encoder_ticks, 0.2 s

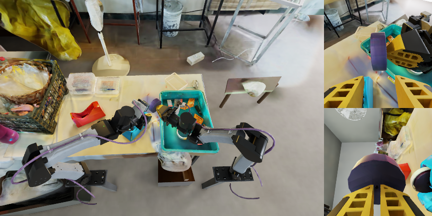R joints 56 99 49 48 9 90, 298 7 220, 67 74 -3, -2 -2 -100, 5. L joints -56 77 60 -11 -13 -6, 264 70 242, 66 -59 -47, -67 -74 -2, 39. Camera -144 17 987, 50 -3 -87, -3 -100 2
2690,3175,2610,2595,2150,3072,5,1412,2929,2729,1921,1904,1982,39

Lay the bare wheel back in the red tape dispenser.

2693,3180,2615,2598,2150,3071,0,1411,2918,2734,1924,1904,1982,39
